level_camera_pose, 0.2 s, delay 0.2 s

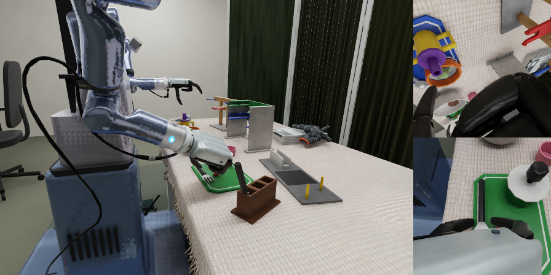R -3 242 560, -19 78 60, 94 -2 34, 23, tips -11 74 131, -10 121 137, -16 85 83, -34 84 78, -53 89 76. L -77 117 1122, 54 74 -41, 84 -45 30, 104, tips 19 35 127, 20 156 135, 23 85 77, 39 86 69, 57 92 62. Camera 286, 0 28 96, 100 0 0
R499560390481578560594498534023t500500500i500500500m500500500r500500500l500500500 L481529530554574459584455530104t500500500i500500500m500500500r500500500l500500500

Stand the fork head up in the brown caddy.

R499562390480578559594499534029
